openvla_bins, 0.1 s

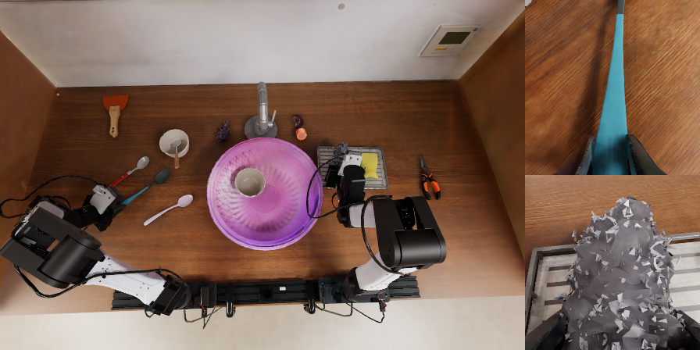R 261 -34 948, 8 -59 80, 99 12 -1, 58. L -457 97 905, 40 -18 90, 73 66 -19, 20. Camera 915, 1 -36 -93

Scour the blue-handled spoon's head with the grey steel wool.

128 127 128 129 128 128 138 128 128 128 128 128 128 28
